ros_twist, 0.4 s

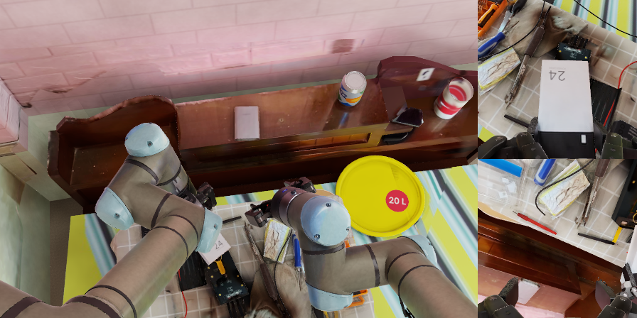R 477 -70 173, 41 22 -88, -48 88 0, 87. L 442 97 94, -35 -24 -91, -56 83 0, 62. Camera 168 21 1267, 35 -3 -94, -7 -100 0

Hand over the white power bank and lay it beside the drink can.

right_twist: {linear: {x: 0.028, y: 0.069, z: -0.049}, angular: {x: 0.00, y: 0.01, z: 0.18}}
right_gripper: {position: 0.087}
left_twist: {linear: {x: 0.173, y: -0.149, z: 0.012}, angular: {x: 0.00, y: 0.02, z: 0.02}}
left_gripper: {position: 0.021}
